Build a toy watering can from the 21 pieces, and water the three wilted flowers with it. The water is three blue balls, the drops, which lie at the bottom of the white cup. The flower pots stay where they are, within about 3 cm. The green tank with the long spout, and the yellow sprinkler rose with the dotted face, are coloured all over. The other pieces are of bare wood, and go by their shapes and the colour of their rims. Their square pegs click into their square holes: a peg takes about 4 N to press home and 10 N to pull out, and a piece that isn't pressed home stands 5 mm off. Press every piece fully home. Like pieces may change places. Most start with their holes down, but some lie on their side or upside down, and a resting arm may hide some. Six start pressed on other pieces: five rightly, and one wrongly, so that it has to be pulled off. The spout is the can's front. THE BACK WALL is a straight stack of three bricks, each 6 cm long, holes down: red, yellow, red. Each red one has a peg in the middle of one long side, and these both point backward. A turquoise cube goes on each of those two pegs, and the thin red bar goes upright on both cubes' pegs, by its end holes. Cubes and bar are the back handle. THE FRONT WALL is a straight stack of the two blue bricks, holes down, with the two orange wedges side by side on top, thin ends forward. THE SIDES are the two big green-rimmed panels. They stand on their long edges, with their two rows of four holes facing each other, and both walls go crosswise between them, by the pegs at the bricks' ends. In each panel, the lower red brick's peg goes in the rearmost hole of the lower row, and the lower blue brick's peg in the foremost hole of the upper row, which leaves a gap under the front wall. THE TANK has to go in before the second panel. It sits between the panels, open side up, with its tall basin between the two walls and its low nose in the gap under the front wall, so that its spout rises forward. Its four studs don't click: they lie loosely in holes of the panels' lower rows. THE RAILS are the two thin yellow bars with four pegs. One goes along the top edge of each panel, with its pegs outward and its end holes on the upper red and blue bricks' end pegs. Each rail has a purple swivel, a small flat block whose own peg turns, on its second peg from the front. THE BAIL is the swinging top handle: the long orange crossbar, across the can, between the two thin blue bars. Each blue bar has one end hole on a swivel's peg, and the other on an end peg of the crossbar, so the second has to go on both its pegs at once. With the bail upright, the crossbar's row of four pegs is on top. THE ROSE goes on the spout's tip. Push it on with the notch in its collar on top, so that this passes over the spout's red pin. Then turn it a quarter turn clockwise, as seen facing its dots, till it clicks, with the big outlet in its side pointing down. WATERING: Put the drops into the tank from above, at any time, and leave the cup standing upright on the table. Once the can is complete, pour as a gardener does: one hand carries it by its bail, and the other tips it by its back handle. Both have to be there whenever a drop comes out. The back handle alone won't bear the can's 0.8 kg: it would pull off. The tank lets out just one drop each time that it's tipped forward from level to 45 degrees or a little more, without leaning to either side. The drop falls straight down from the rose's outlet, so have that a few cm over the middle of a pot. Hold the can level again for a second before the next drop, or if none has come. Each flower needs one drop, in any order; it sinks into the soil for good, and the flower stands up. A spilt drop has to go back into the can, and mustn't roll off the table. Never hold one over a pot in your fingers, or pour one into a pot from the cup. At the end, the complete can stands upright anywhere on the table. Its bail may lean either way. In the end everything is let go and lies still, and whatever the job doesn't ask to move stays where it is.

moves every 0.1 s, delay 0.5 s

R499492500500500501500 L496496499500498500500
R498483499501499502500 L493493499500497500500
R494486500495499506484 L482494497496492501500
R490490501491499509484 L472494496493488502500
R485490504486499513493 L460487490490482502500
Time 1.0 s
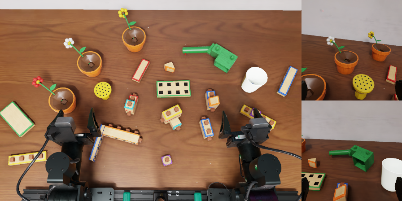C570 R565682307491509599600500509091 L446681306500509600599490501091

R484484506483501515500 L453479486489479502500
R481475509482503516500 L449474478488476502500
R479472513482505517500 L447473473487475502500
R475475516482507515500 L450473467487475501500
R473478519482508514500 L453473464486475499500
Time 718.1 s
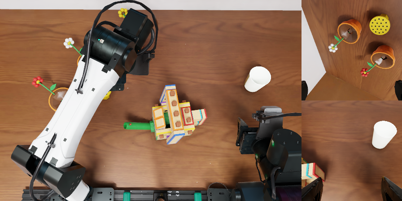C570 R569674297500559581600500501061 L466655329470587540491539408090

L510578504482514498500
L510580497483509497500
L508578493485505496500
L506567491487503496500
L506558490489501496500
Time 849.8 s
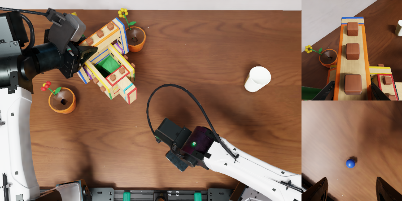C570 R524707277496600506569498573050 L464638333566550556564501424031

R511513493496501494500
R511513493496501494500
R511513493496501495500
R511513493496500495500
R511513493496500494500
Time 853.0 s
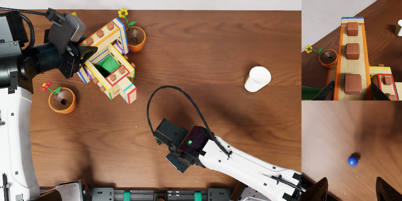C570 R525712275499600502570499571050 L464638332566550556564501424031

R510522495497500495500
R510518495497500496500
R509516495497499496500
R509514495497499496500
R509512495497499496500
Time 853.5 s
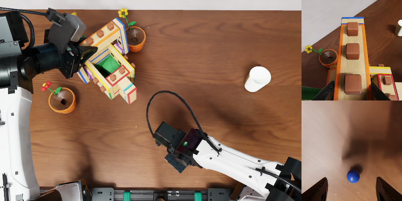C570 R525721276499600502570500571050 L464638332566550556564501424031

R509510495498500496500
R509509495498500497500
R509509495498499497500
R509509495498499497500
R508508495498499497500
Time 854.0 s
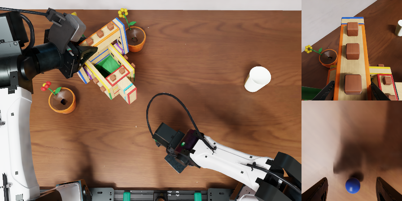C570 R525725276500600501570499571050 L464638332566550556564501424031

R508507495498500497500
R508507495498500497500
R508507495498499497500
R508507495498499497500
R508507495498499497500
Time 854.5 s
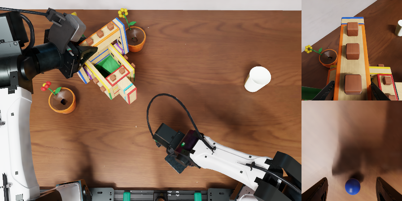C570 R525725275500600501570499571050 L464638332566550556564501424031

R508507495498499497500
R508507495498499497500
R506506497498500497500
R504504498
R503503499
R502502500
R502502500
R502502500
R502501500
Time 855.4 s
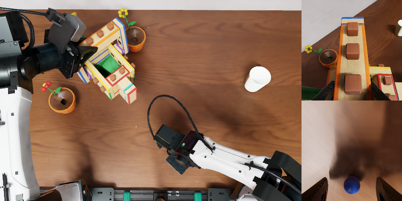C570 R527726274502600500570499571050 L464638332566550556564501424031

R502501500
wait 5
R501500499500500500495
R501500500500500500495
R501500499500500500495
R500500500500500500495
R500500500500500500495
R500500500500500500495
R500500500500500500495
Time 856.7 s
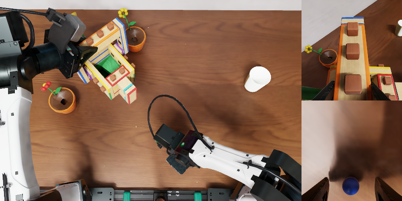C570 R527727274502600499570499571045 L464638332566550556564501424031

R500500500500500500495
R500500500500500500495
R500500500500500500495
R500500500500500500495
R500500500500500500495
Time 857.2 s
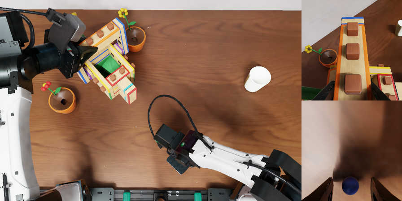C570 R527727274502600499570499571037 L464638332566550556564501424031

hold
hold
hold
hold
hold
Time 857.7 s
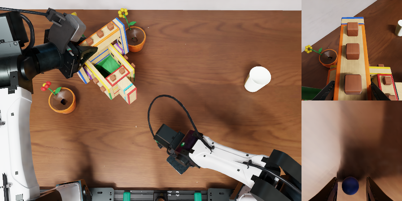C570 R527727274502600499570499571027 L464638332566550556564501424031

R500500500500500500495
R500500500500500500495
R500500500500500500495
R500500500500500500495
R500500500500500500495
R500500500500500500495
R500500500500500500495
R500500500500500500495
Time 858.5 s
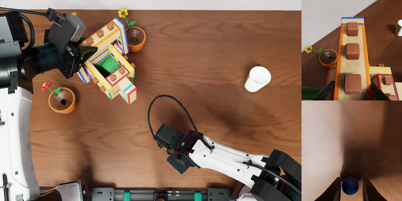C570 R527727274502600499570499571021 L464638332566550556564501424031

R500500500500500500508
hold
hold
hold
R500498500 L501500501
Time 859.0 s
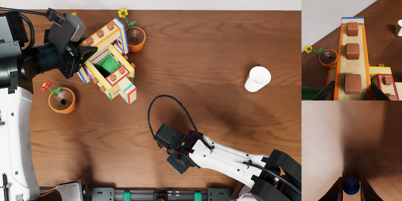C570 R527727274502600499570499571018 L464638332566550556564501424031

R500495500 L502500503
R499488501 L504500507500501500490
R497481503 L506500511
R491468512504501505500 L510499518501502500490
R484458520507501510500 L513495523502502501490
R483449528510503513500 L515491526503502501490
R485446531511503514500 L516491526503502501490
R488442535514504516500 L517492526503502501490
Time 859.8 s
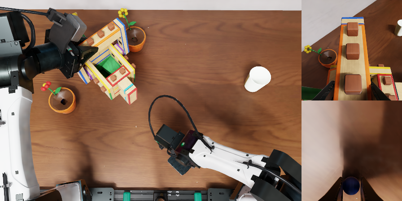C570 R529726273506600497570498571018 L464639333567550555564500423031

R492440538515504516500 L518494527502502501490
R497437537516505516500 L519495527503501501490
R501435535517504515500 L519495526503501501490
R503435533518504514500 L519496524503501501490
R503435532519504514500 L520495524503501501490
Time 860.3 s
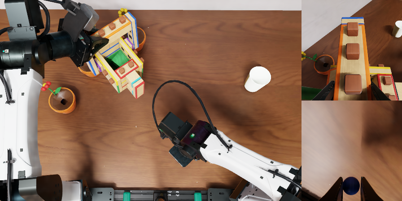C570 R527710282495600505575500567018 L471640342570550550559498419031

R500440534519503513500 L521496524503501501490
R496443535519503513500 L522496524503500501490
R487447541520502513500 L522496522504500501490
R482449544520502513500 L522496521504500501490
R478451547519502513500 L520495520504500501490
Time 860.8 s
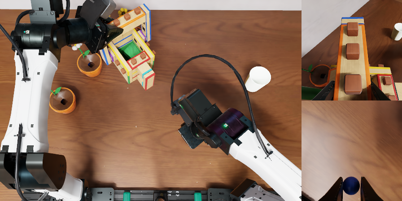C570 R529690295482595524580500560018 L480642350573551546555498416031

R478456549518502512500 L519495519504499501490
R478456549517502512500 L515493516504499501490
R479454548518502512500 L511492514504498501490
R481454545517502512500 L506490511505498500490
R483456543516502511500 L503489509505497501490
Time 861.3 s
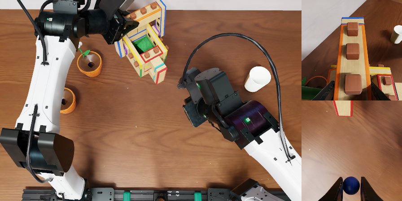C570 R526672312469582548584499555018 L490645357575551542550497414031

R485464537514501509500 L501489508505497501490
R485471533512501508500 L500490507504497501490
R486483527508500505500 L500489507504497501490
R487489524505500504500 L500489507504498501490
R488494521504500503500 L500489507504498501490
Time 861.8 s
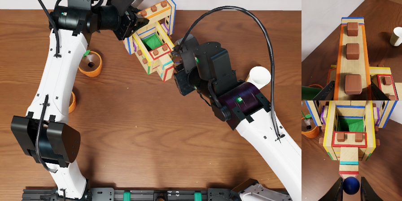C570 R517658334461563567586499551018 L496647360576551540548497412031

R488494519504500503500 L499489506504498501490
R490492515504500503500 L499489505504498501490
R491491512504500503500 L499490505504498501490
R493487509504500503500 L499490505504498501490
R494485506503500503500 L499490505504498501490
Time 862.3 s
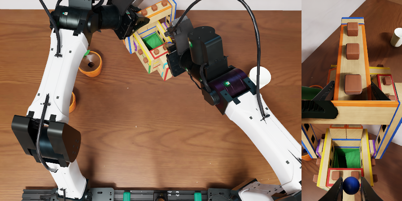C570 R511656348458553574587499550018 L496647361576551541549497413031

R495484505504500503500 L499490505504498501490
R496483504504500503500 L499490505504498501490
R496484503503500503500 L499491504504498501490
R496485503503500503500 L499493503503498501490
R496484503503500503500 L500496502
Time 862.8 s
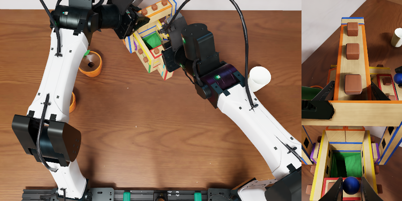C570 R509659351458553574587499550018 L496647361576551541549497413031

R496484503503500503500 L500496501
R496484503503500503500 L500495501
R496484503503500503500 L500495501
R496484503503500503500 L500495501
R497487502502500502500 L500495501
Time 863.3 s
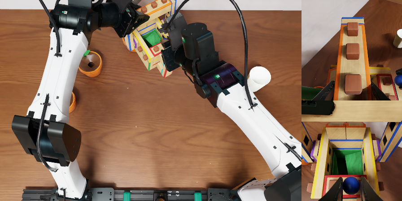C570 R509659352458553574587499550018 L496646362575550543550499413031

R498493501 L500495501
R498497500 L500496501
L500496501
L499497500
L499497500
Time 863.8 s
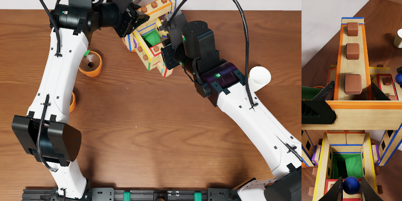C570 R508656353457551575587499550018 L496646362575551543550499413031

L500497500
L500497499
L499498499
L499498499
hold
R499501501
R498502502
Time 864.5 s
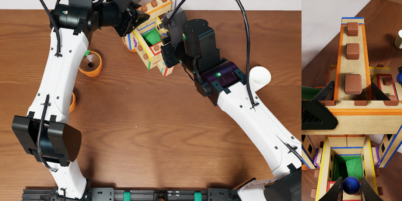C570 R508654353457550575587499550018 L496645362575550544550500414031

R496505505501499500500
R493507508
R491509510501498501500
R489511511
R489509511
R489507510501497501500
R490505508
R491504507
